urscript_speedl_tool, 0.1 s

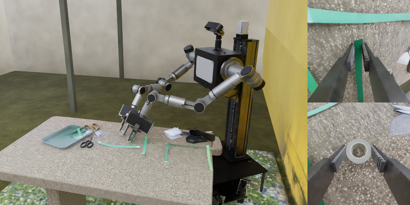R -208 827 1703, -42 79 -45, -73 0 69, 41. L -141 821 1585, -42 90 5, -87 -42 25, 13. Camera 851, 0 34 94, 100 0 0

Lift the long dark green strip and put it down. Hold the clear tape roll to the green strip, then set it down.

speedl(in_tool([0.003, -0.005, 0.000, -0.04, 0.01, -0.03]), a=5) # right
rq_move(159) # right
speedl(in_tool([-0.001, -0.001, 0.015, 0.00, 0.00, 0.00]), a=5) # left
rq_move(240) # left
